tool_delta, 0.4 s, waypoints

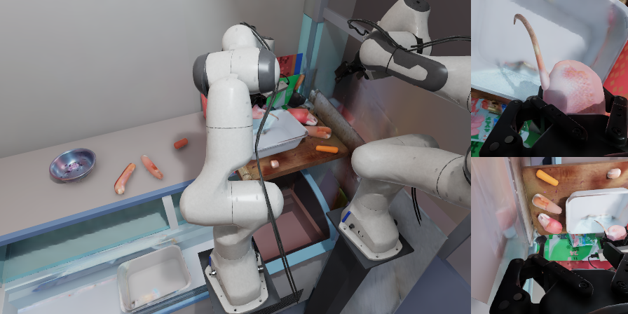R 401 554 961, -17 88 43, -94 -2 -33, 88. L 75 809 1087, -11 99 -11, -69 -16 -71, 79. Camera 1422, 0 70 71, 100 0 0

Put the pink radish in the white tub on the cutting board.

L509500594490500498460
